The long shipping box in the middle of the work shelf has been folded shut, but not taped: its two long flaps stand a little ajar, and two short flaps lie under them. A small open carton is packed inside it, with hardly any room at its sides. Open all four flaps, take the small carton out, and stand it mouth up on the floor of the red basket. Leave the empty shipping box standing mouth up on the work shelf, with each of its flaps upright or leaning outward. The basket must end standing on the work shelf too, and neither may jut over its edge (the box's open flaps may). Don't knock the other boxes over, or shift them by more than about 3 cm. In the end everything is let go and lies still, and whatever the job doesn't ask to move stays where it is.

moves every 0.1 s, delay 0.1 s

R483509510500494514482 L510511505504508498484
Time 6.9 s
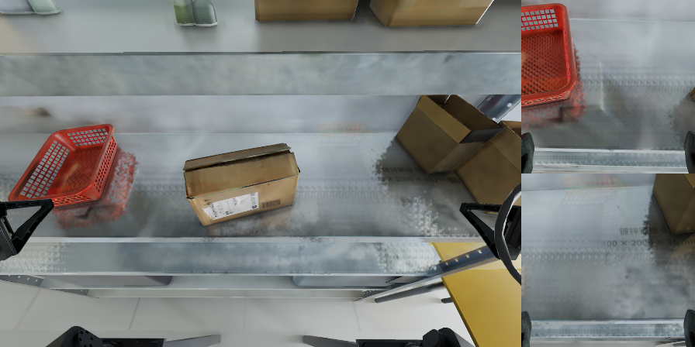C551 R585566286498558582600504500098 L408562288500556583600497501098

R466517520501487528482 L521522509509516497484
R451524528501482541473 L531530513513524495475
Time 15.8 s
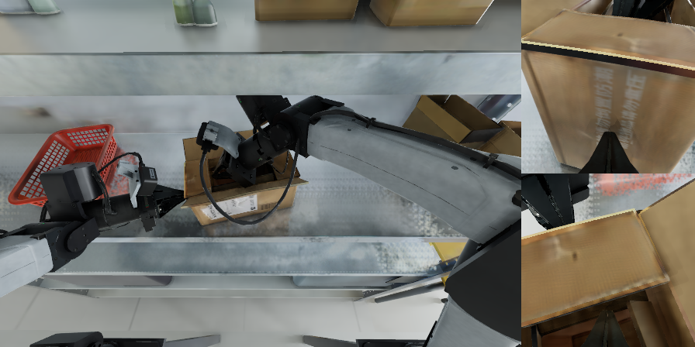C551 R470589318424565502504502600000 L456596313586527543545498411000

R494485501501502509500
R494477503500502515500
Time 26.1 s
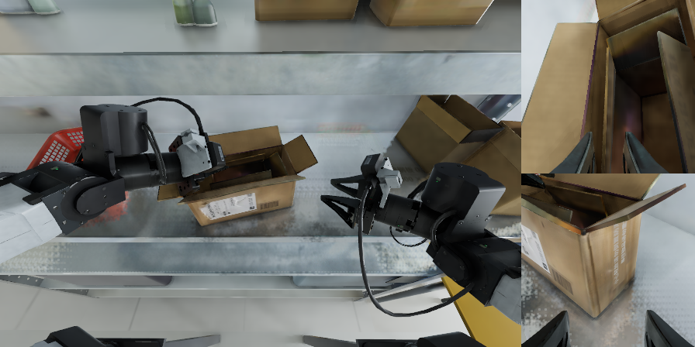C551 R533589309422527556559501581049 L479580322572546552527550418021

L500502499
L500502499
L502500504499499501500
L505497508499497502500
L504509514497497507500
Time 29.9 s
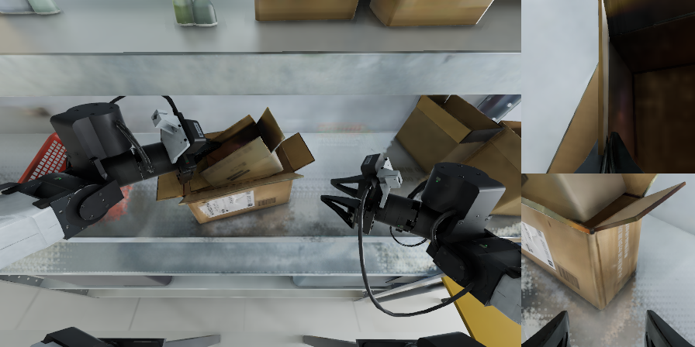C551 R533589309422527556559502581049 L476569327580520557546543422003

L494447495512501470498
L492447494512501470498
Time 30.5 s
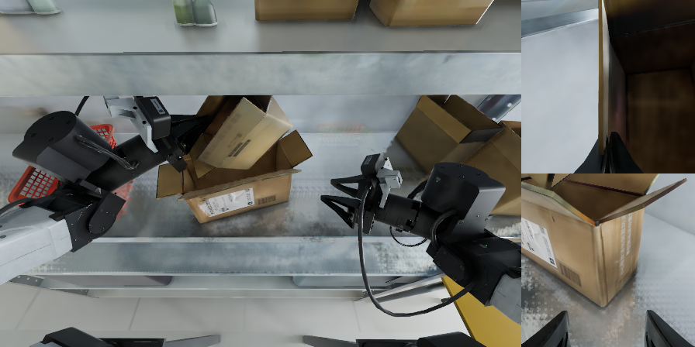C551 R533589309422527556559502581049 L475553326581486557558535426003

L496500501
L496502502
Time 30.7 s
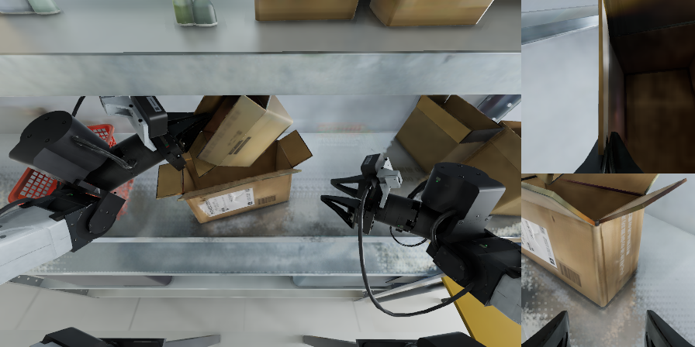C551 R533589309422527556559502581049 L475552326581484556558535426003

L497503502
L498502502
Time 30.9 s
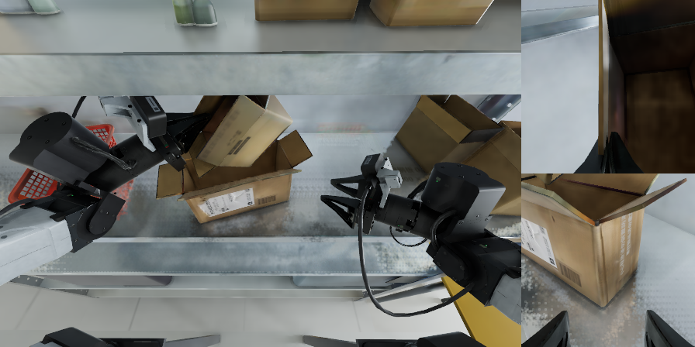C551 R533589309422527556559502581049 L475552326581483557559534426003

L499502501
hold
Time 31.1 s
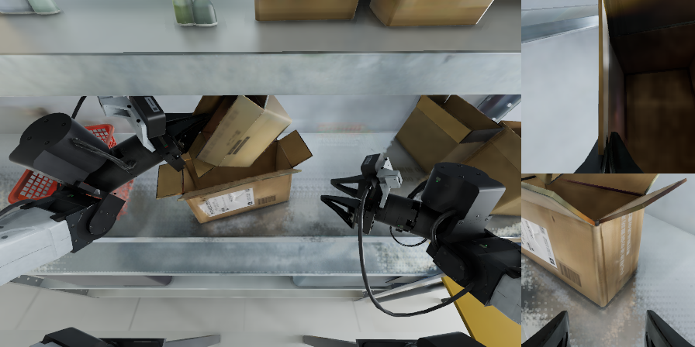C551 R533589309422527556559502581049 L474552326581483557559533426003

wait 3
L475500493500496500498
L450500484500493500498
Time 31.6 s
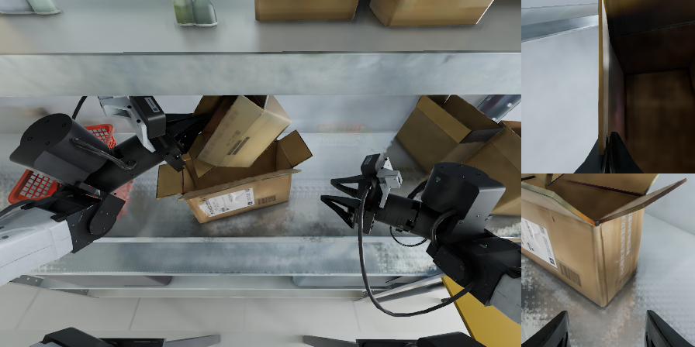C551 R533589309422527556559502581049 L474553326580484557559533426003

L431497475501491500498
L431489466502493500498
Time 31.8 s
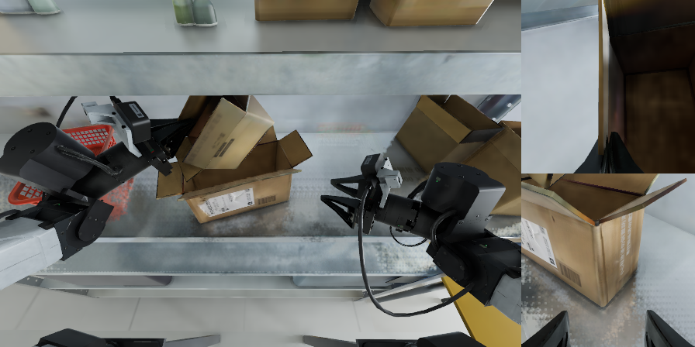C551 R533589309422527556559502581049 L463555326575485564565532431003

L437492469501494500498
L440501475498495500498
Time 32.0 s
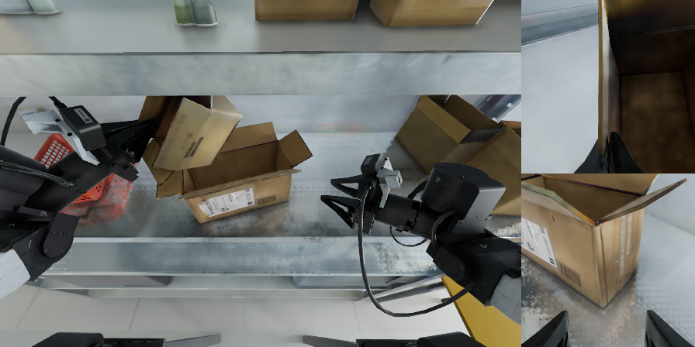C551 R533589309422527556559502581049 L449551321569481570571534439003

L441509488493488500498
L442510498491481500498
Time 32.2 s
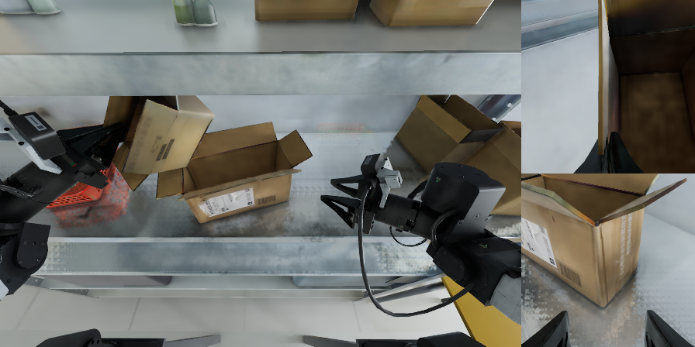C551 R533589309422527556559502581049 L437552319563482575576534444003

L444508506490475500498
L440510513489471500498
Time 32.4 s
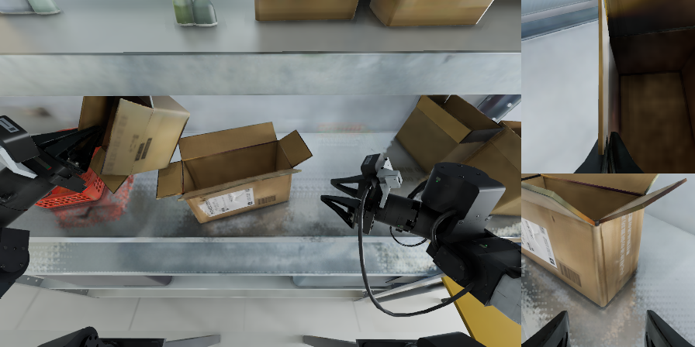C551 R533589309422527556559502581049 L427553319554485583582531452003

L433510520488466500498
L428508522488463501498
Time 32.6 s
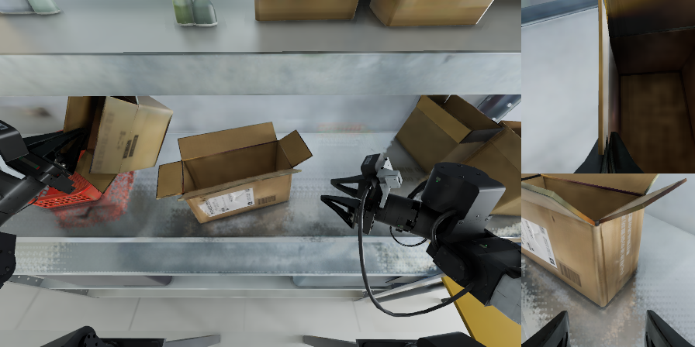C551 R533589309422527556559502581049 L417555321541489591589528463003

L426509522488462501498
L424511522488461502498
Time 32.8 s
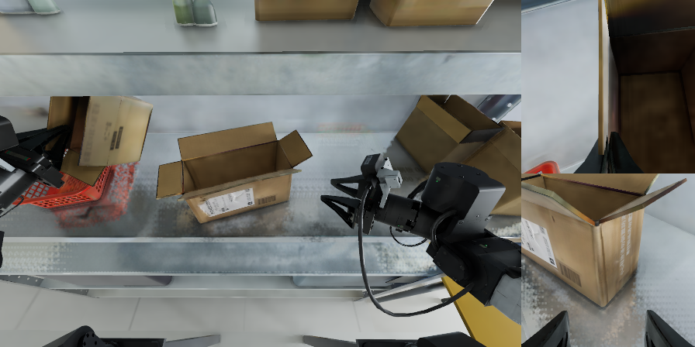C551 R533589309422527556559502581049 L407556325524494597594526478003

L422510520488460502498
L422508519489460503498
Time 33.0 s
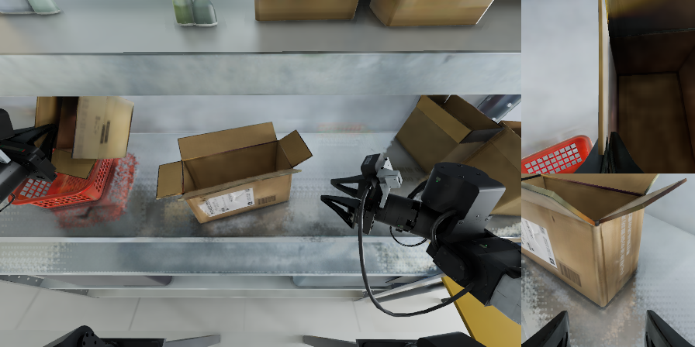C551 R533589309422527556559502581049 L396559329505501600597525495003

L421504517489460504498
L420502515490459504498
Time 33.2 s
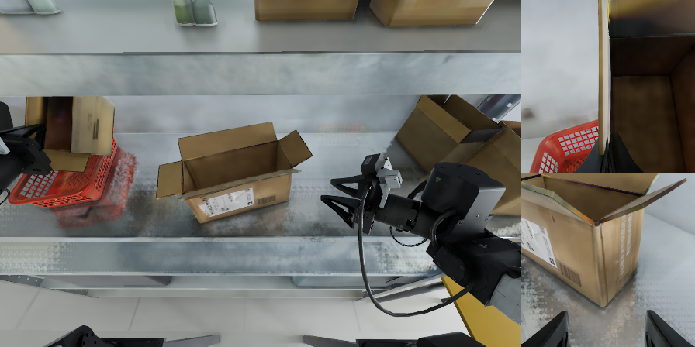C551 R533589309422527556559502581049 L384562333486508599596525512003

L443497508493470504498
L467494500496482504498
